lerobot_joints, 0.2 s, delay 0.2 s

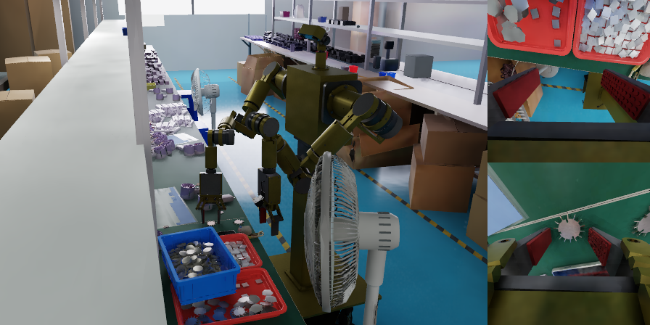R joints -47 115 -156 50 31 -76 -6, 492 39 17, 9 22 -97, -94 34 -1, 56. L joints -126 -106 90 -109 25 144 10, 409 442 168, 0 2 -100, 2 -100 -2, 83. Camera 949 1676 891, -32 -88 -34, -94 34 0
{"right_j1.pos": -47.3, "right_j2.pos": 114.5, "right_j3.pos": -155.7, "right_j4.pos": 49.5, "right_j5.pos": 30.7, "right_j6.pos": -75.7, "right_j7.pos": -6.0, "right_grip.pos": 68, "left_j1.pos": -126.2, "left_j2.pos": -106.2, "left_j3.pos": 89.6, "left_j4.pos": -108.5, "left_j5.pos": 24.8, "left_j6.pos": 143.7, "left_j7.pos": 9.8, "left_grip.pos": 100}

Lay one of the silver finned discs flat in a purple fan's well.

{"right_j1.pos": -47.3, "right_j2.pos": 114.7, "right_j3.pos": -155.6, "right_j4.pos": 48.7, "right_j5.pos": 30.3, "right_j6.pos": -75.2, "right_j7.pos": -6.2, "right_grip.pos": 70, "left_j1.pos": -126.7, "left_j2.pos": -106.0, "left_j3.pos": 89.4, "left_j4.pos": -108.1, "left_j5.pos": 24.6, "left_j6.pos": 143.7, "left_j7.pos": 9.8, "left_grip.pos": 100}
